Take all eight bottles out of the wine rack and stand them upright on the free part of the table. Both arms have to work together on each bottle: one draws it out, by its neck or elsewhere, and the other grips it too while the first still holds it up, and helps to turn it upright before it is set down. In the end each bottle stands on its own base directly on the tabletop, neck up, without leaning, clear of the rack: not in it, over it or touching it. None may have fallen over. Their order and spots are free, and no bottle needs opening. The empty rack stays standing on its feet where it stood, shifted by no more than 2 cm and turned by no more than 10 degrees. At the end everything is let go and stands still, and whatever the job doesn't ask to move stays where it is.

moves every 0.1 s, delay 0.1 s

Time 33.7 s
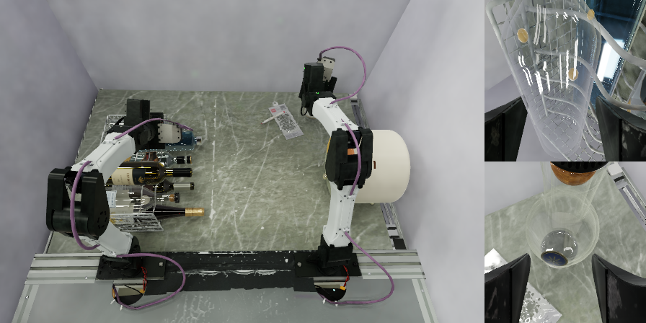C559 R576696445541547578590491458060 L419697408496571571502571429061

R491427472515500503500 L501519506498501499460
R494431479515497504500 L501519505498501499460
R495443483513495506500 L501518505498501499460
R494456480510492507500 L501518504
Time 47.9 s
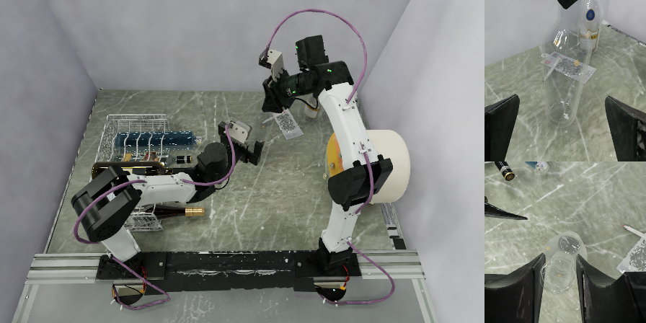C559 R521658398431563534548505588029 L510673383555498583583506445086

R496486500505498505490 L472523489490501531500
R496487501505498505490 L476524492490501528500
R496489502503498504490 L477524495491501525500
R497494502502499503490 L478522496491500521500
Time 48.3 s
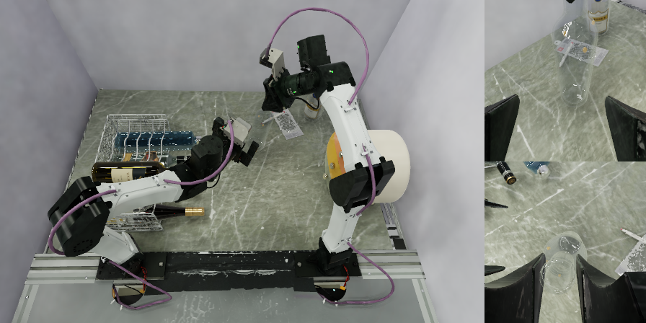C559 R520655398429560536547503588029 L504671381554511583581520445086

R498496503 L480519497492501518500
R498497503 L482516496493501516500
R498497503 L483515496494501514500
R498497503 L484513496494501514500
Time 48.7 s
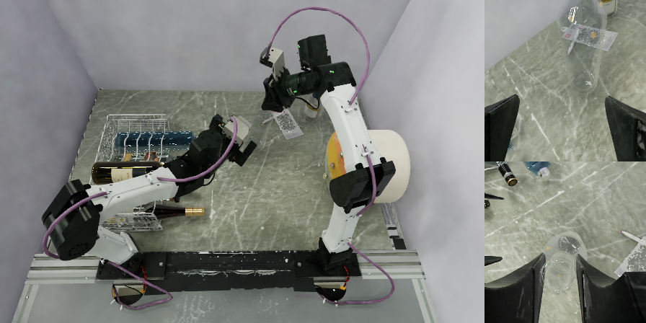C559 R520655398429560536547503588029 L502671381553518583579526444086

R498497503 L485512497494501512500
R498497503 L487513497494501511500
R498497503 L488514497495500509500
R498497503 L490516496495500508500
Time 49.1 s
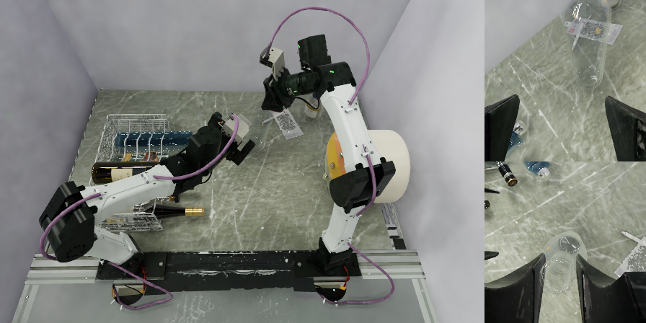C559 R520655398428560536546503588029 L500670381552522583577530444086

R499498502 L491515496495500507500
L491514496495500506500
L491514496495500506500
L492513497496500505500
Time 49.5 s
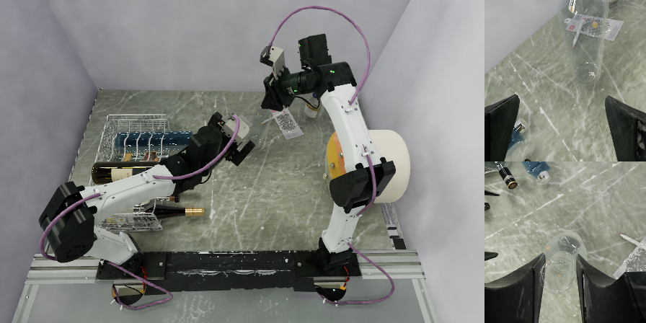C559 R520654398428559536546503589029 L499671381552523582576531443086

L492513497496500505500
L492512497496500505500
L492512497496500505500
L492512497496500505500
L492513497496500505500
L492512497496500505500
L492512497496500505500
L493512497496500504500
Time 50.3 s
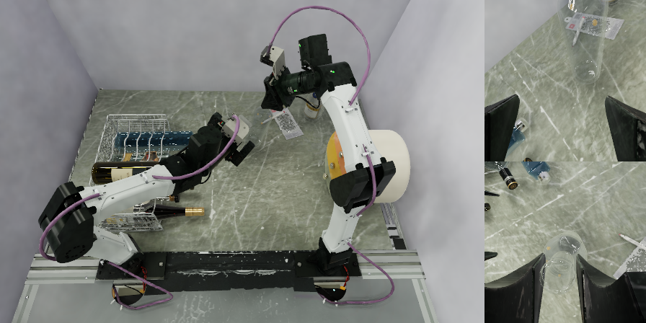C559 R520654398427559536546503589029 L499671381552523582576531443086

L493512498496500504500
L493511498496500504500
L494512498496500504500
L494512497496500504500
L494511497496500504500
L494511497496500504500
L494511497496500504500
L494510497497500504500
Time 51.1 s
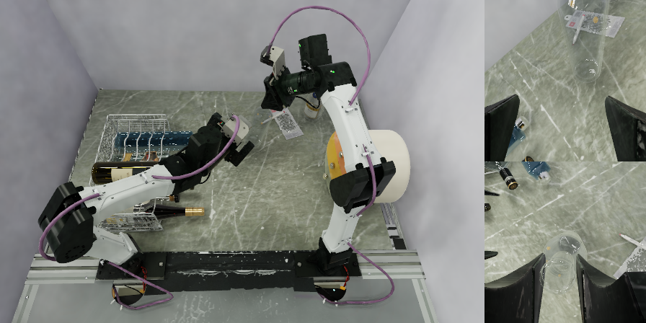C559 R520654398427559536546503589029 L499672381552524582576532443086

L495510497497500503500
L495509498497500503500
L496509498497500503500
L496509499497500503500
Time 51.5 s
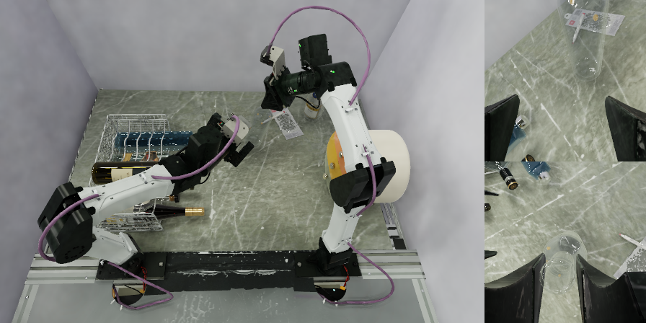C559 R520654398427559536546503589029 L498672381551525582576532443086

L496508499498500503500
L496508499498500502500
L496508499498500502500
L496508499498500502500
L496508499498500502500
L496508499498500502500
L496507499498500502500
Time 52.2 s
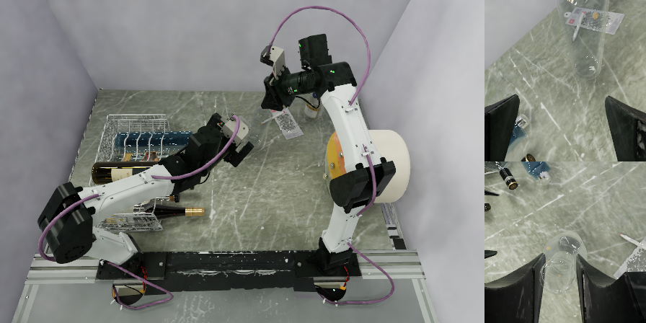C559 R520654398427559536546503589029 L498672381551526582575532443086

L497507498498500502500
L498508498498500502500
L499507498
L499507498
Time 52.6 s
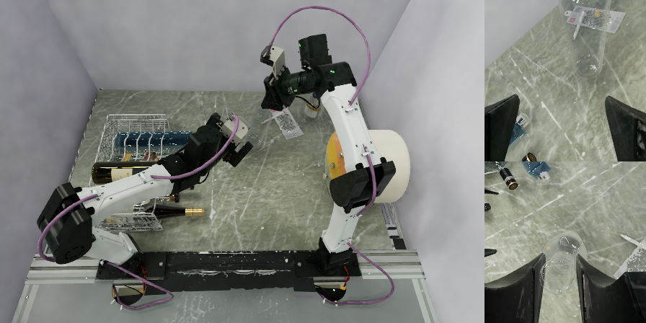C559 R520654398427559536546503589029 L498672381551526582575532443086

L499507498
L499506498
R507501503 L497503497498501505500
R514502506499501500490 L495499495497501509500
R526501510499504500490 L487493495496502516500
R535501513499506499490 L480484496496502521500
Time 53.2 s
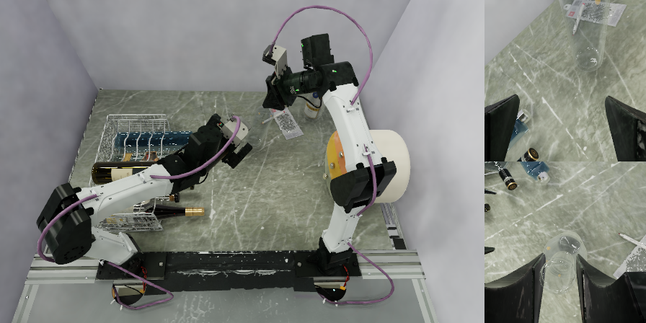C559 R523654400427558538548504587029 L497673380550531581573535441086

R541502515499509499490 L472484498496503523500
R542504515498510498490 L466492500495502525500
R539506513497510499490 L467502500494503524500
R538505513497513499490 L463506502493503525500
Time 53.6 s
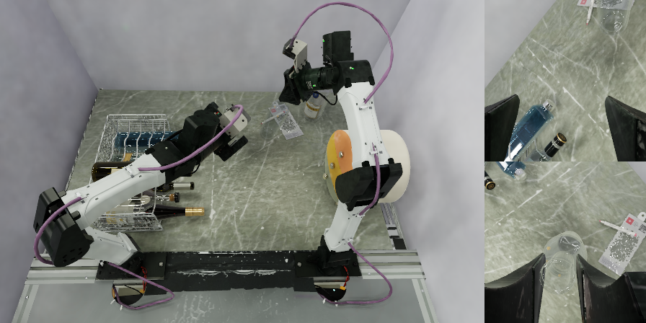C559 R537653405432557547559503581029 L489665381544541580565547440086

R539506514497516499490 L460506503493504526500
R532506512497514499490 L465505503494504522500
R533506514498516498490 L464505505494504522500
R534506515499518498490 L463507506494505523500
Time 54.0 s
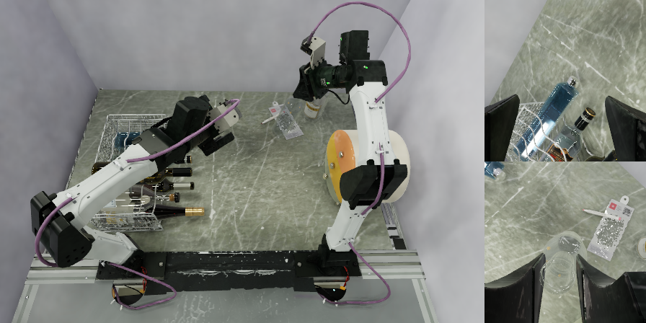C559 R547652409438557554568505573029 L477664384536551578554556437086

R531507514499518498490 L465507507494504521500
R534506513499520498490 L462508509494504522500
R535501512500521498490 L462512509493505522500
R532496510501520498490 L465513509492505521500
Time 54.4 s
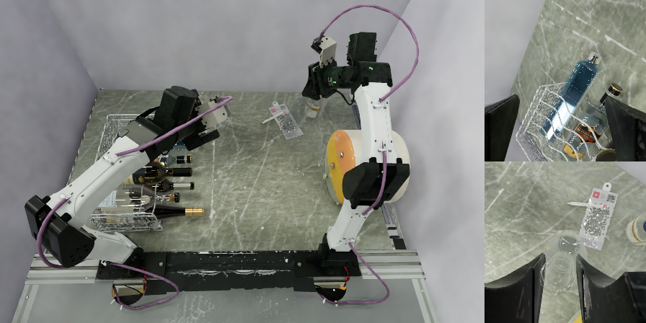C559 R555656413447559561579507561029 L465662387528559576543563435086

R533494510502521497490 L462513510492505522500
R533494509503522497490 L462513510492505523500
R530494507502520497490 L467513508493505521500
R533494507502522498490 L464515508493505522500
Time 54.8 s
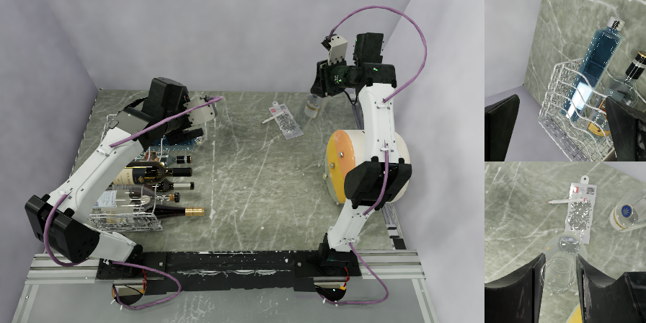C559 R563657416458560568588507548029 L452663390517566573530567432086

R535492509503524498490 L462515508492506524500
R530492508504521498490 L469513507493505520500
R533493508504524497490 L467514506493504522500
R534492508503526497490 L467515504493505524500
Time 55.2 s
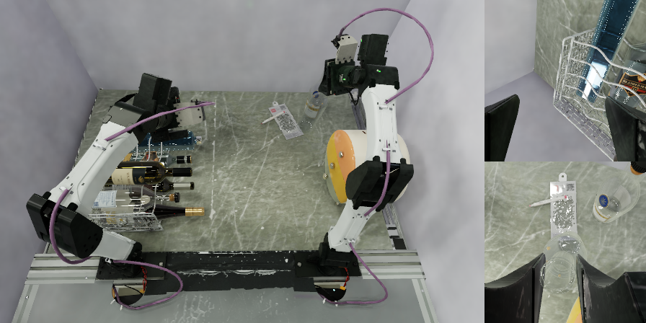C559 R569658419469560573594507534029 L443665392509571570518568429086

R538492508504529497490 L474513503494503520500
R541491509504531497490 L482513502494502515500
R542494509503532497490 L492514500494501510500
R541496508501533497490 L495514500495500507500
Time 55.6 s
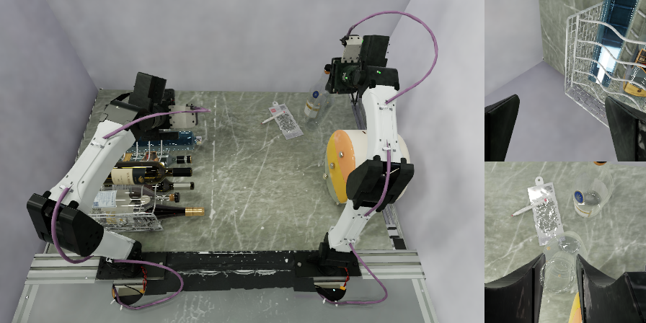C559 R578659422487561578599507511029 L437665393501573569505569427086

R540502508497532497490 L496513500495499505500
R539507509494531498490 L497513500495499504500
R533516508490524498490 L497513499495499504500
R528527503486518499490 L497513500495499504500
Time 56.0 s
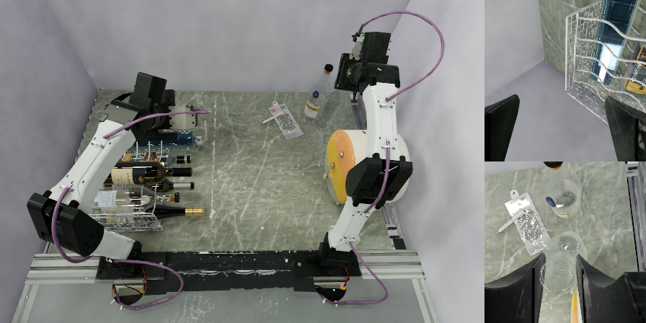C559 R585658425505562578599507488029 L436665393501573569504569427086

R522530496486512498490 L497513500495499504500
R516527493489509498490 L497513500495499504500
R512522492493507497490 L497513500495499504500
R511520494496506496490 L497512500495499504500
